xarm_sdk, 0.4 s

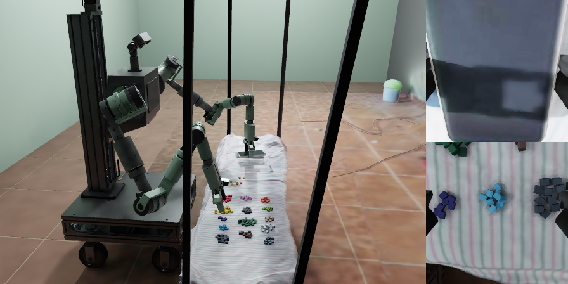R 415 -452 106, 30 1 -95, 0 -100 -1, 75. L 505 282 32, 1 0 -100, 29 -96 0, 75. Camera 515 -1774 859, -10 93 -34, 99 11 0
right.set_servo_cartesian([415.4, -451.6, 106.0, -179.6, -17.3, 0.1])
right.set_gripper_position(850)
left.set_servo_cartesian([505.2, 281.6, 32.4, 179.9, -0.3, 17.1])
left.set_gripper_position(843)

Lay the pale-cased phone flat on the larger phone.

right.set_servo_cartesian([415.4, -451.8, 106.0, -179.6, -17.3, 0.1])
left.set_servo_cartesian([497.5, 347.3, 12.4, 180.2, -0.1, 5.8])
left.set_gripper_position(791)
